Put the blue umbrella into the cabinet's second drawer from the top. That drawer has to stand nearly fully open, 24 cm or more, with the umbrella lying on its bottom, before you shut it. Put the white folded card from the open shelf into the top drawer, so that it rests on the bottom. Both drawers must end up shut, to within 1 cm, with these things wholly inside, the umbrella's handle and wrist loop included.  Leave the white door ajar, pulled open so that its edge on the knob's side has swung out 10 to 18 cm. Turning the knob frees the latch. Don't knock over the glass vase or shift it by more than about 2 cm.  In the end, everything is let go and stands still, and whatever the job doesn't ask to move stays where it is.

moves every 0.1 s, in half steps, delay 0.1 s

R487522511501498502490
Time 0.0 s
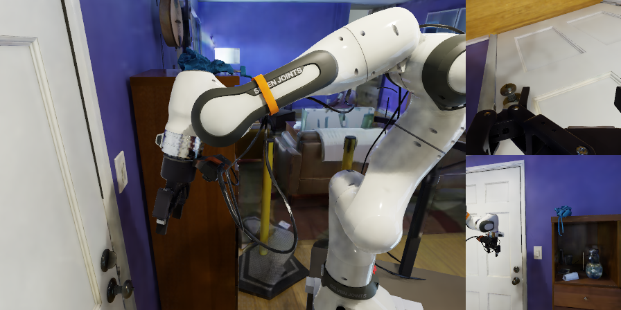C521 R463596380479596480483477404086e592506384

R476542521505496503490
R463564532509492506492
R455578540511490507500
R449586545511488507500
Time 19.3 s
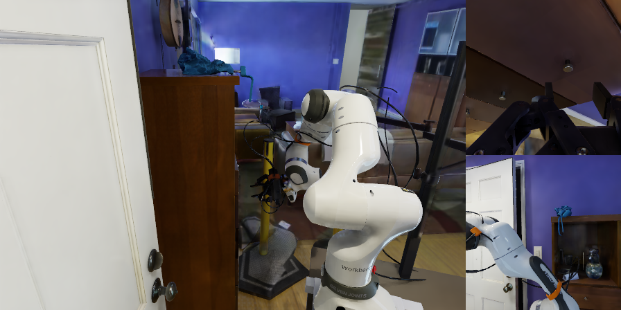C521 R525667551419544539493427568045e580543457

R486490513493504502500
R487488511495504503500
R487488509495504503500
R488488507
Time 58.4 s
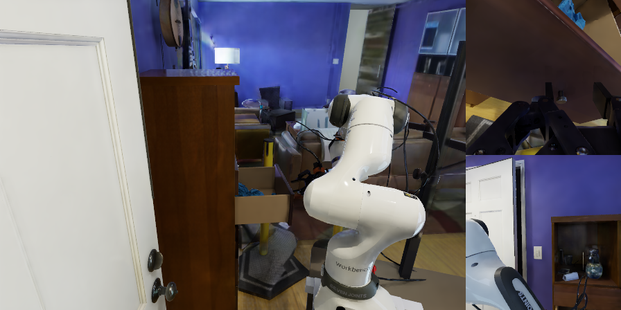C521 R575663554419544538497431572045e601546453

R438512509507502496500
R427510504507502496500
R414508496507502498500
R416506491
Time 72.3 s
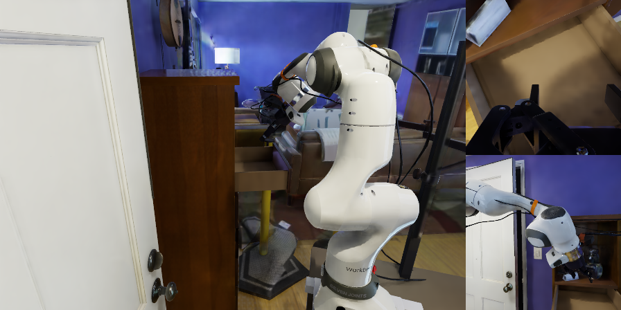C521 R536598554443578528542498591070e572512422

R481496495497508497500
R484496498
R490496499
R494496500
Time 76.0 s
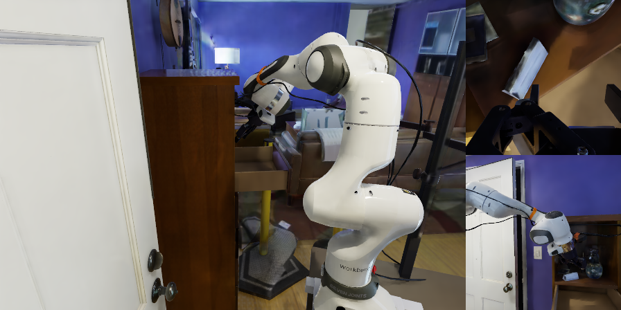C521 R507598548447581526549505587070e571511422

hold
hold
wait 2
Re483500496
Re467498492
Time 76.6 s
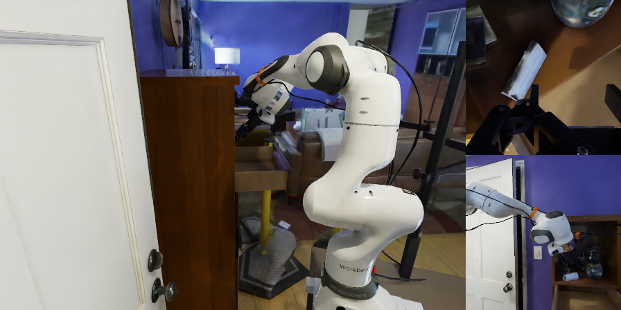C521 R508598549447580526550505587070e570512422

R497498497e454498488
R491490494e449498483
R492484492e450496479
R498484493e450498479
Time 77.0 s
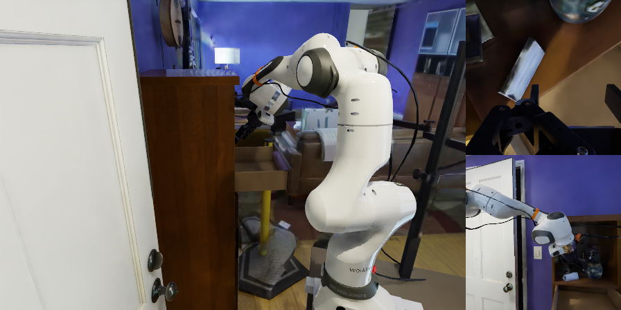C521 R507599549447581525550506586070e564512421

R503490497e447502480
R504496499e438506484
R503502503e423512484
R501508504e406520486
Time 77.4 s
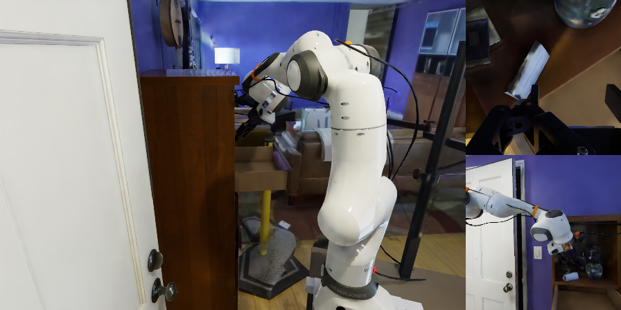C521 R507597547445580525549507587070e556512418

R500508508e396528486
R497502512503500495500e390536486
R499496512503500495500e390542486
R499490510e404540488
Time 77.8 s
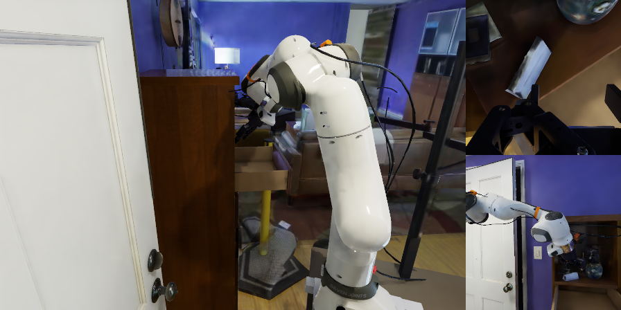C521 R507599547446580525549506587070e544515416

R502490507
R503492503
R500492498
R493492494
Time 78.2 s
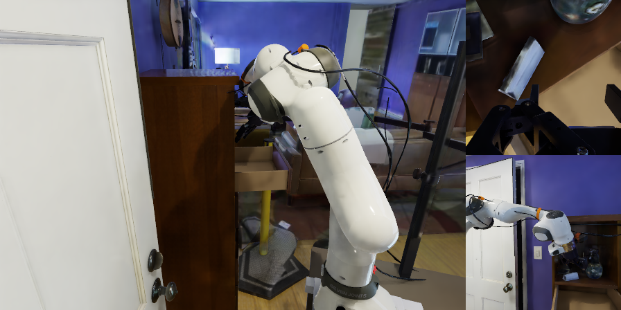C521 R508599549448582526549503587070e535519415

R491492494
R493494494
R495494495
R495496495
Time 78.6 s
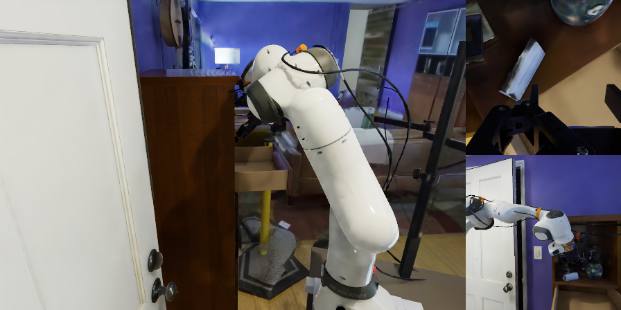C521 R508598549448581526549504587070e534520415

R497496495
R497498495
R497498495
R497498495e535480501
R497498495e561470503
Re586460510
R502498499e604458512
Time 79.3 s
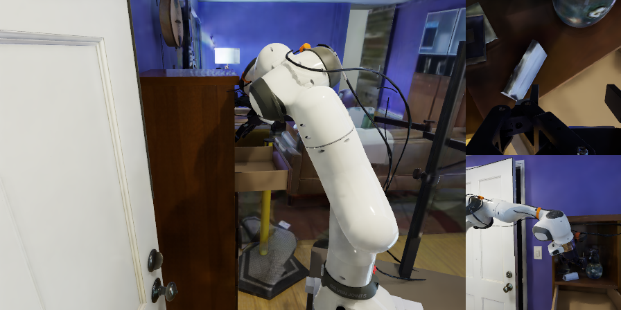C521 R507599549447581526548504587070e539517416

R503494497e610462514
R505492497e606470515
R509496496e592478513
R513506497
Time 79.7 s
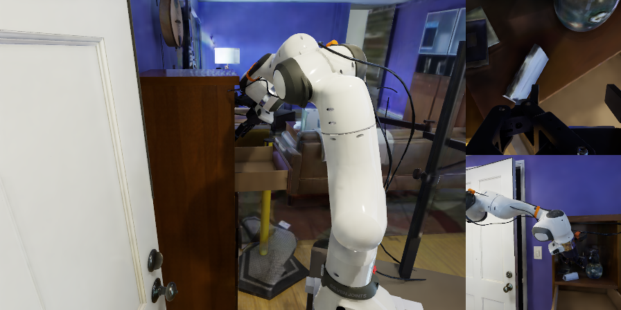C521 R505595549445580526548504588070e553513417

R517520498
R514530502
R505528505
R498520508
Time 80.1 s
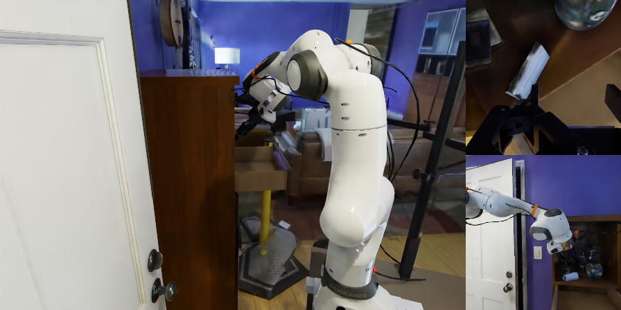C521 R507596547445580526549505587070e559511417

R499510510
R501504511
R501498511
R501494511
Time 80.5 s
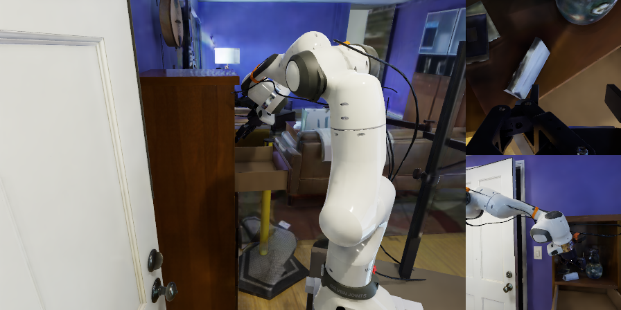C521 R507599547447581525549505587070e558511418

R498494508
R497498503
hold
hold
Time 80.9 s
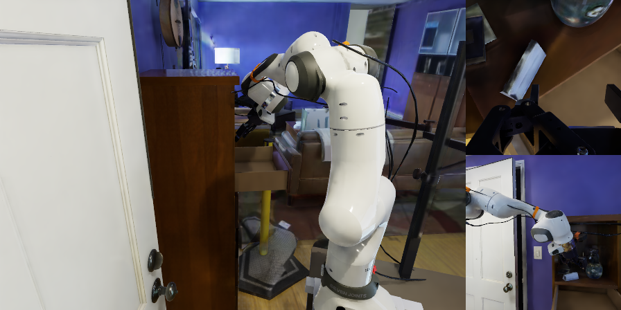C521 R507598549447581526550504587070e558512419

hold
hold
R499498496
R499498496
hold
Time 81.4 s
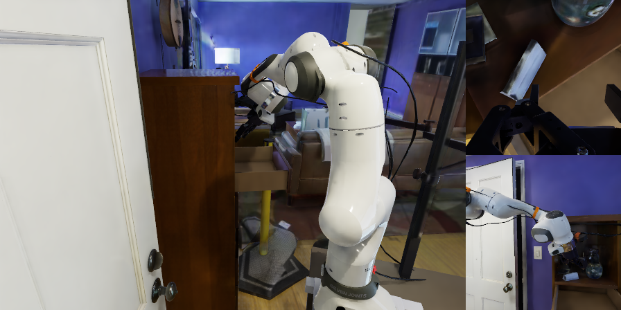C521 R507598549447581526549505587070e558512419

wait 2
R502500499e502500499
R502504499e504500501
R502512499e505500503
R502520499498500500500e508502508
R503528497e511504513
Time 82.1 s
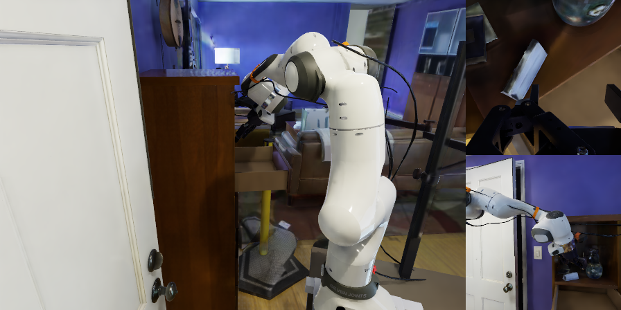C521 R507599548447581525549505587070e558512419

R505536497497500497500e514504516
R505540497e518504517
R504540499497502497500e522504520
R504536499e526504519
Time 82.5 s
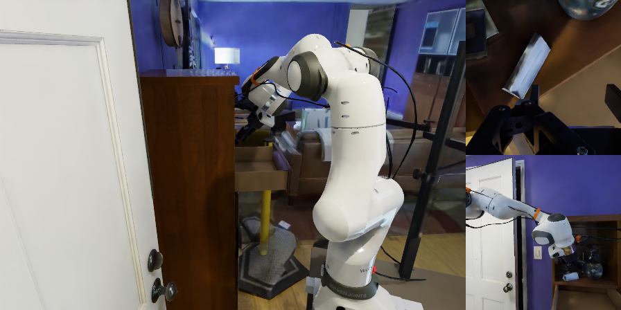C521 R507603548446581522548508587070e561513422

R502530500498504500500e528504518
R502524500e531502514
R500516502501502502500e534502513
R498508501e535500509
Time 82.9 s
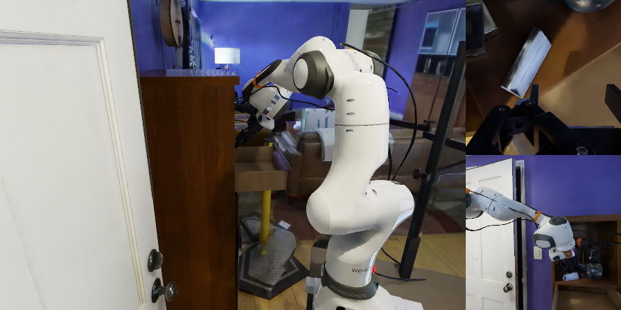C521 R507606547446581521548510587070e565513424

R498500501505502503500e536500505
R497492503507502504500e537498501
R497484503507502504500e535498499
R499480504507502504500e534496496
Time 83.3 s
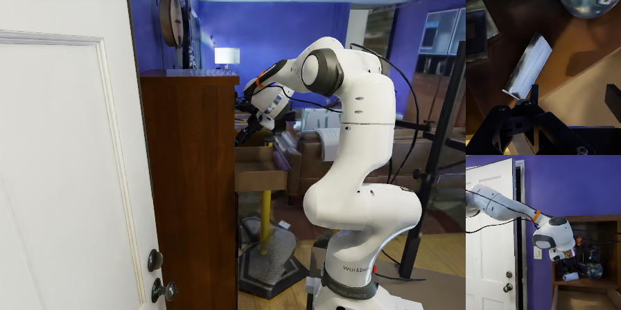C521 R506603548443579522548510587070e571513425

R499478504510504502500e531496493
R499480504510504502500e527496492
R498484501508502502500e522496493
R498490501506502500500e516498494
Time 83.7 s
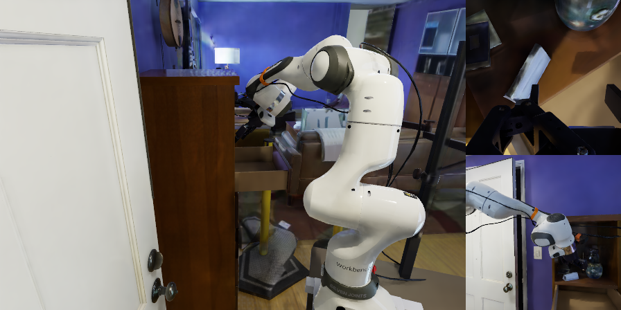C521 R506598549441577524548509587070e574513424

R500496502e511498497
R500504502e507500498
R498508500
R498512500
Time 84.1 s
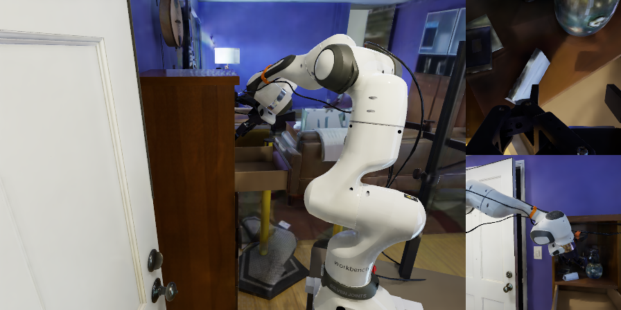C521 R506596549441577525548508588070e576512424

R498512500
R500512500
R500512500
R500512500
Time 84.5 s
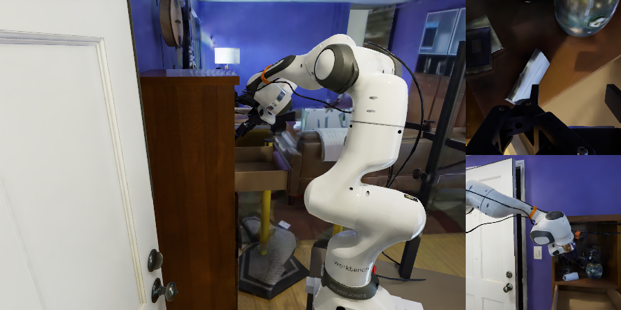C521 R506596549441577526548507587070e576512424

R500508500
R500504500
hold
hold
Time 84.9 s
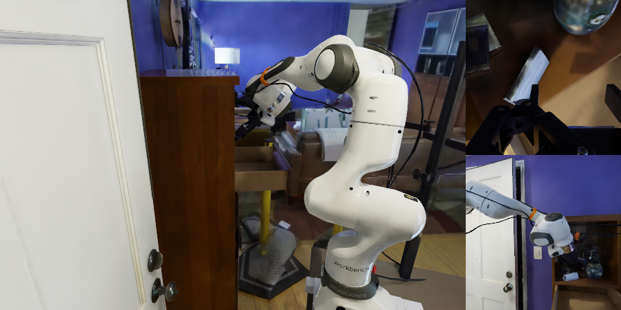C521 R506598549442577527549506587070e576512424

hold
R496506499e505502503
R485522494497500497500e516510517
R469538492495500497500e533520533
R451540491e550530546
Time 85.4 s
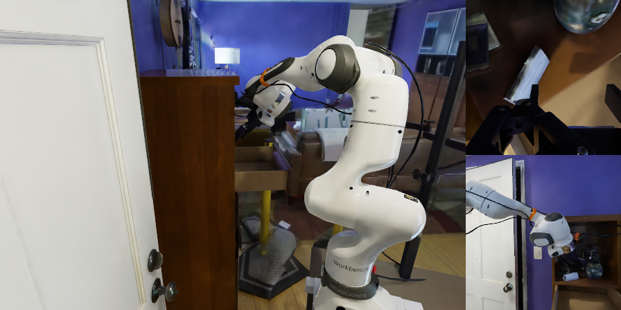C521 R505599548443578526549506587070e578513425

R437524494499500504500e563538553
R436502500502500509500e568540550
R450490504503500511500e556534539
R472490505502500509500e539524526
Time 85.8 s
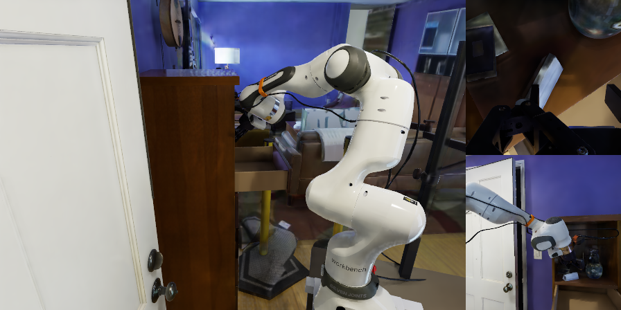C521 R496601547444578527549505587070e585517430

R489496503500500506500
R495502503
hold
R498504500
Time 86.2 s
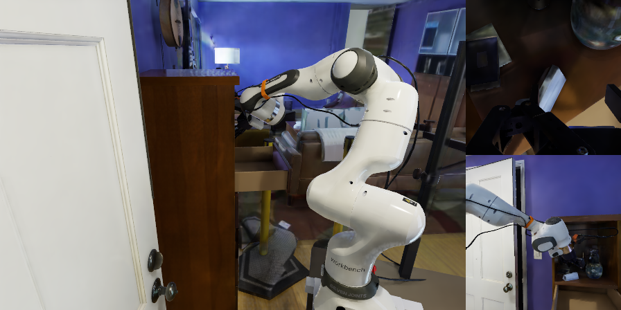C521 R494601547442577528549506587070e588519432

hold
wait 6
R490510498
R483520496
R467536492
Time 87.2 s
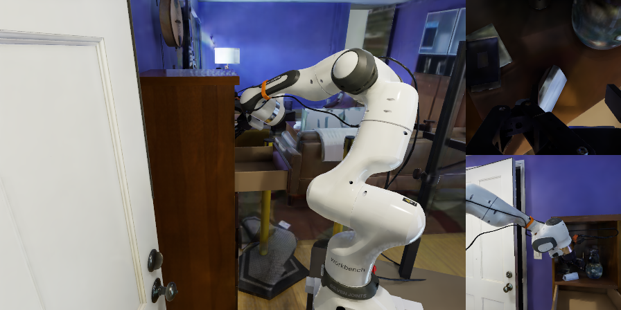C521 R494601547442577527549506587070e588520434

R457552489
R457560489
R461562492
R474560497
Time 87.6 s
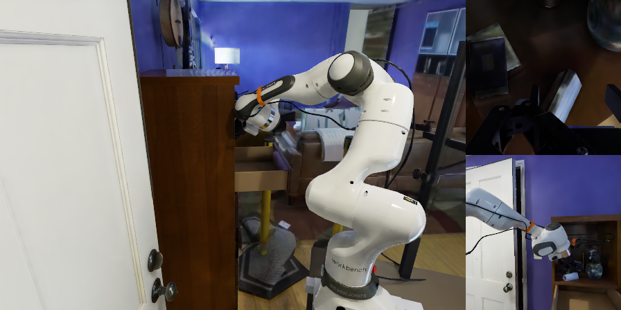C521 R487608545441576526548507587070e587522437

R485556500
R497550503
R501544504
R503532505
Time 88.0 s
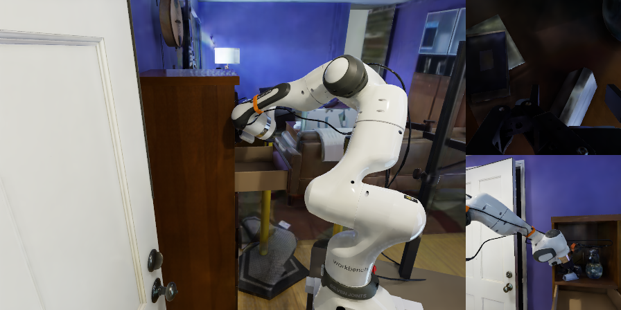C521 R485615544441576526548507587070e586524440

R503520505
R503512505500500498460
R503506505502500499460
R503506505502500499460
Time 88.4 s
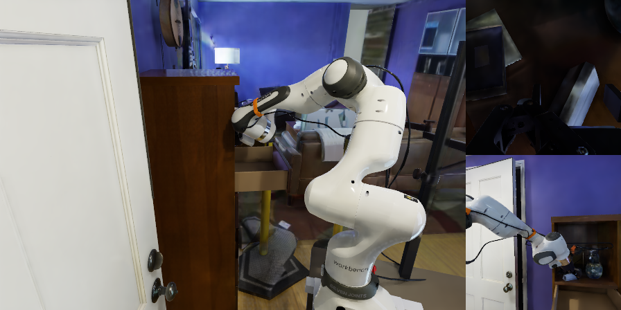C521 R485617544441576526548508587062e586525441

R503504505502500499460
R501504502500500498460
R502506499500500498461
R503508497499498498465
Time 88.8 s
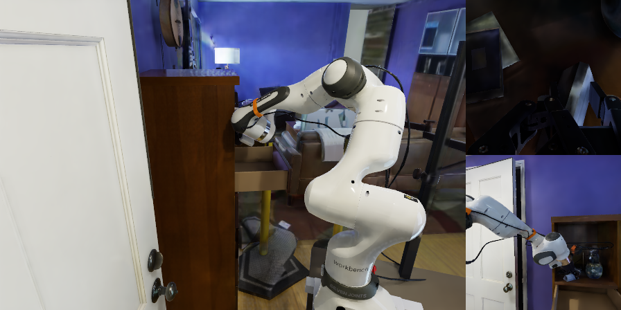C521 R485617545441576528549507587036e585525441

R503508497499498498465
R505508497499498498465
R505508495
R505508495
R505508495
R505508495
R505506495
R505506495
R505496495
R507486496
R521468499
R532452504
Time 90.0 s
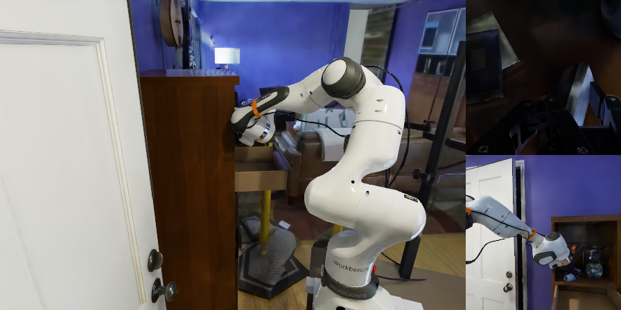C521 R485616546441576528549506587033e586525441

R541452502499498498468
R539452502498498500473
R533458500500498500480
R523462498500498502482
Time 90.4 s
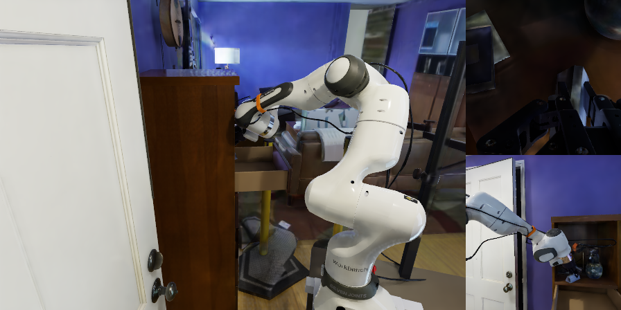C521 R490613547443577528550506587019e587523439

R517466496500498502482
R516468496499498504482
R514468495
R516466496
